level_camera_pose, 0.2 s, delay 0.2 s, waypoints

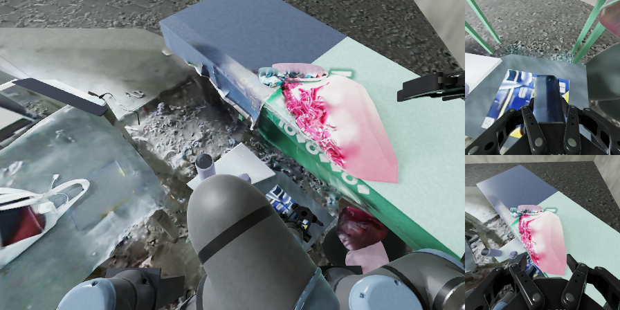R 369 324 301, -2 87 50, 100 1 2, 87. L 238 875 170, 30 86 42, 81 0 -59, 62. Camera 917, 0 89 46, 100 0 0
R592581325498587550600501502087 L559719292530586542581500441062

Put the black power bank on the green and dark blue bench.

L547696310530586542581500441022
